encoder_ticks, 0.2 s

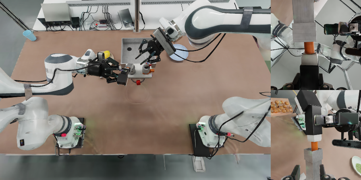R joints -58 26 111 -123 34 136 -123, 308 0 428, -32 75 -58, 56 64 52, 32. L joints -80 -36 34 -156 -101 131 9, 221 79 442, -20 -98 0, 60 -13 79, 28. Camera -54 20 937, 35 1 -94, -1 -100 -1
1388,2340,3308,643,2434,3595,643,32,1142,1635,2438,272,895,3543,2149,28

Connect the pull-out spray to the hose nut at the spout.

1388,2340,3308,643,2435,3595,643,32,1142,1655,2439,277,898,3543,2144,0
